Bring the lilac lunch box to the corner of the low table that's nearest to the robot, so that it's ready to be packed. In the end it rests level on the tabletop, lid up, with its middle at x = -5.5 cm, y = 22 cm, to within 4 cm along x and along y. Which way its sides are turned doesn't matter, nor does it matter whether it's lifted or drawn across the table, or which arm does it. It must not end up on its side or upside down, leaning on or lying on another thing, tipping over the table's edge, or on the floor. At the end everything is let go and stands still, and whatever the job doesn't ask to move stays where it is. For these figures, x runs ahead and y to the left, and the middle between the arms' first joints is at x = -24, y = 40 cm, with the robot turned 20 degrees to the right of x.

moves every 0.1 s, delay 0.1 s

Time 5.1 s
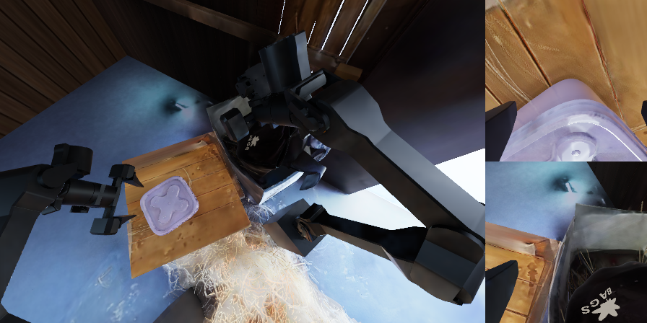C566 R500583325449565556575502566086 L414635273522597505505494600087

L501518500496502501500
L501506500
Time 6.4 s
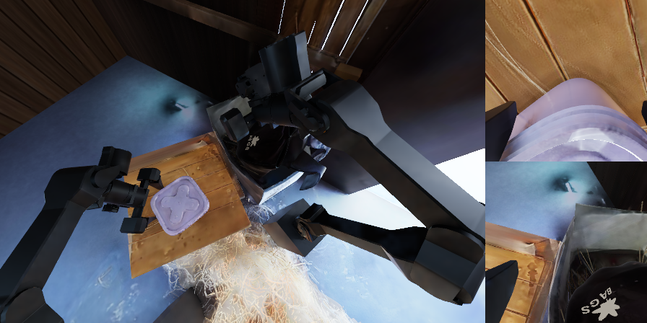C566 R500583325449565556575502566086 L429640271520598498506501600087

L537498497
L537499496498500500500
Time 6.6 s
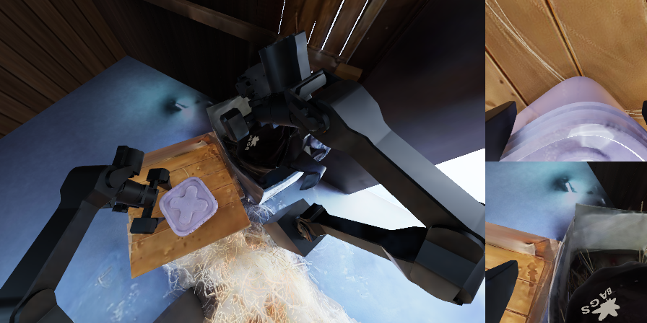C566 R500583325449565556575502566086 L436640270520598496506503600087

L536500497
L537500497
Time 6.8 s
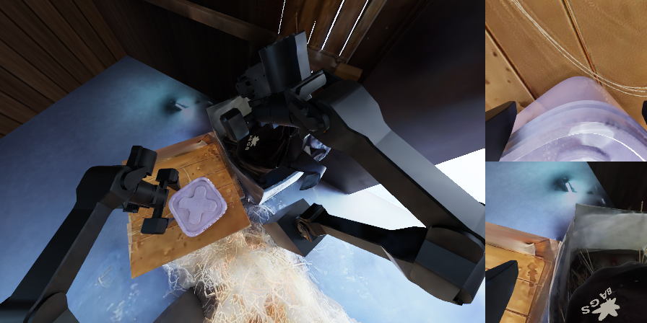C566 R500583325449565556575502566086 L442640270519598496506503600087

L532500497
L528500497501500500500
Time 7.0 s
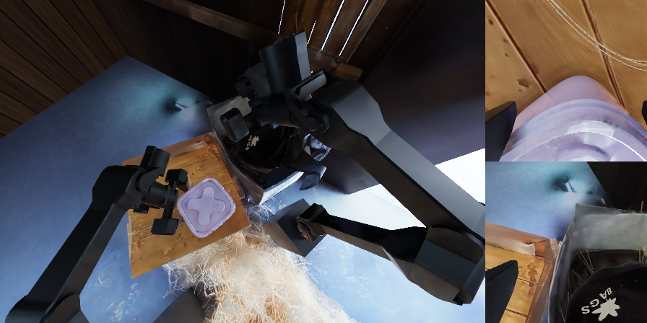C566 R500583325449565556575502566086 L451639269519598495506504600087

L514500498
L502499500
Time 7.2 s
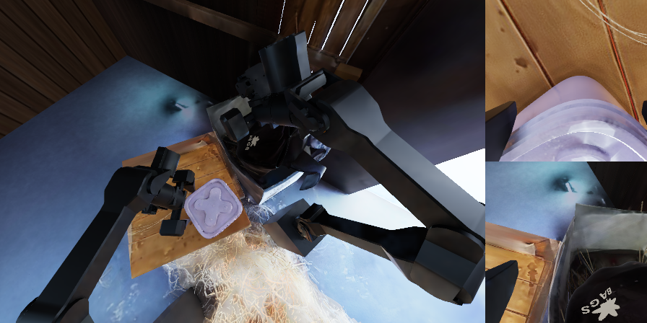C566 R500583325449565556575502566086 L456639269519598496506503600087

L498500500
hold
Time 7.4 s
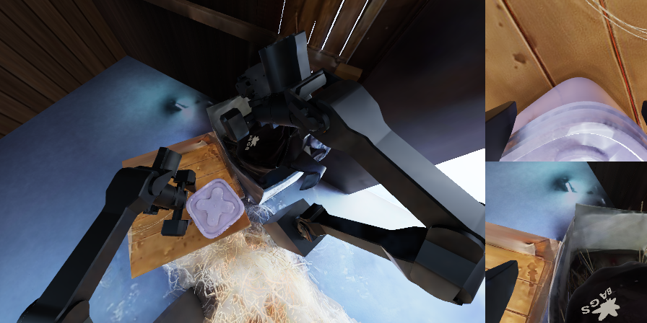C566 R500583325449565556575502566086 L456639269519598496505503600087

hold
hold
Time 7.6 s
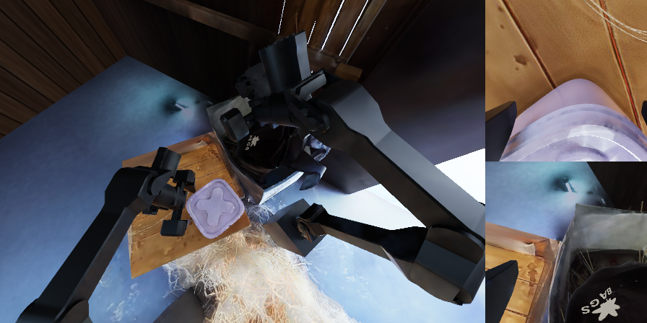C566 R500583325449565556575502566086 L455639269519598496505503600087

hold
L492494500
L484486499
L482472493504499498500
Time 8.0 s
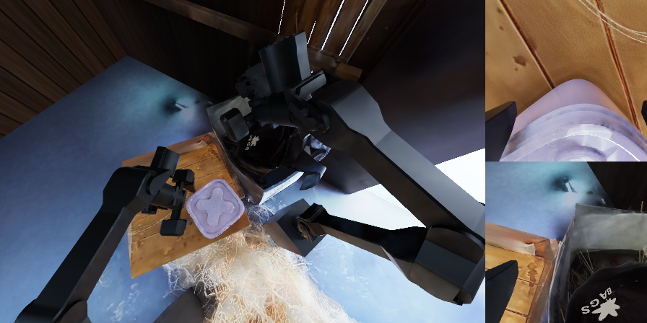C566 R500583325449565556575502566086 L454638269519598496506503600087

L486460486507498497500
L489452482508498496500
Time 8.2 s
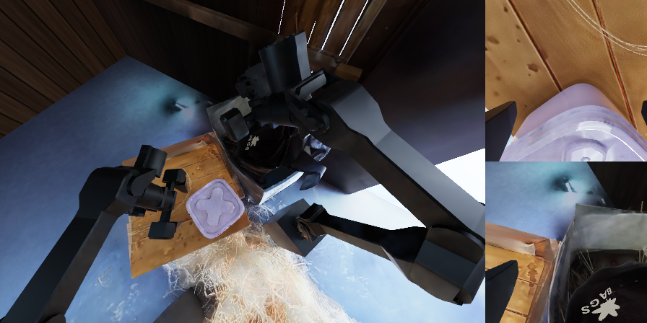C566 R500583325449565556575502566086 L450631267520598499505500600087

L489450481508498496500
L491458483507499496500
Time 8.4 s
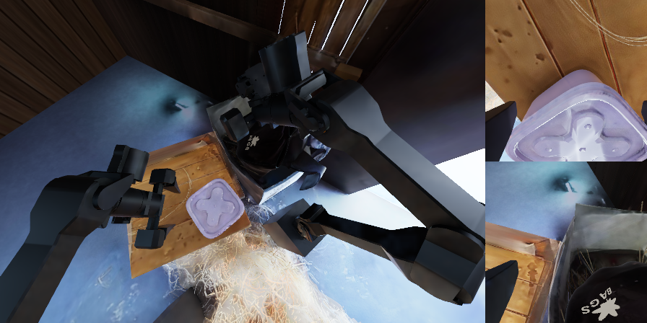C566 R500583325449565556575502566086 L448621264523597506503493600087

L493467486506499497500
L497483493503499499500
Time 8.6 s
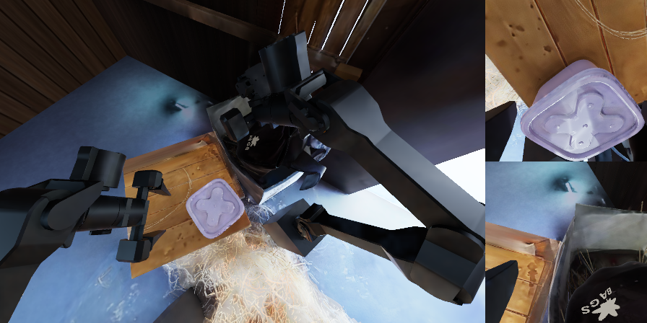C566 R500583325449565556575502566086 L446613261526596510502489599087

L499495498
hold
